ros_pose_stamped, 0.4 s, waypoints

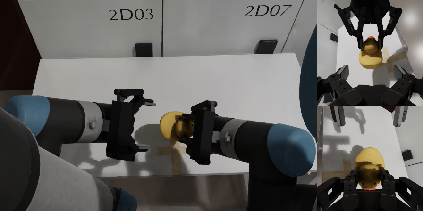R 449 -18 117, 56 49 -67, 81 -15 57, 37. L 439 66 153, 34 -67 -66, -81 16 -57, 85. Camera 61 59 769, 57 -2 -82, -4 -100 0
right_pose: {position: {x: 0.4488, y: -0.0180, z: 0.1174}, orientation: {x: 0.640, y: 0.651, z: 0.407, w: 0.030}}
right_gripper: {position: 0.0372}
left_pose: {position: {x: 0.4386, y: 0.0661, z: 0.1525}, orientation: {x: 0.505, y: -0.759, z: 0.408, w: 0.048}}
left_gripper: {position: 0.0849}

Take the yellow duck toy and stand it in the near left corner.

right_pose: {position: {x: 0.4492, y: -0.0160, z: 0.1185}, orientation: {x: 0.638, y: 0.652, z: 0.408, w: 0.031}}
right_gripper: {position: 0.0004}
left_pose: {position: {x: 0.4710, y: 0.0074, z: 0.0931}, orientation: {x: 0.501, y: -0.757, z: 0.418, w: 0.043}}
